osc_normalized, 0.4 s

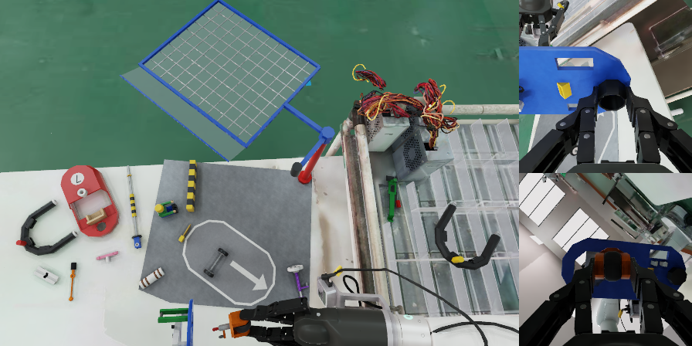R 387 20 290, 2 98 -19, -71 -12 -69, 36. L 256 135 244, 25 -89 -39, -81 3 -59, 29. Camera 447 23 918, 34 -3 -94, 3 -100 4

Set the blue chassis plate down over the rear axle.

[-0.013, 0.102, -0.035, 0.007, 0.041, -0.001, 1.00, -0.004, -0.035, -0.167, -0.011, -0.102, 0.113, 1.00]
